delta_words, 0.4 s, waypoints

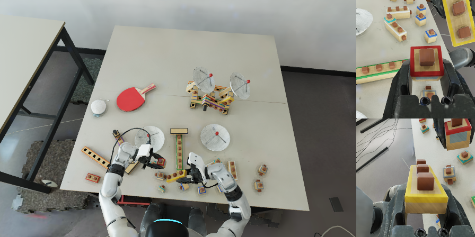R 16 872 186, -90 44 -3, 17 42 89, 31. L -58 897 250, 91 34 -24, -22 -11 -97, 31. Camera 1050, 1 88 47, 100 -1 0

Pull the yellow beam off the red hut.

R right 0 tipaway 0 close 31 L left 14 down 57 near 18 tipaway 6 cw 2 tipleft 8 close 31
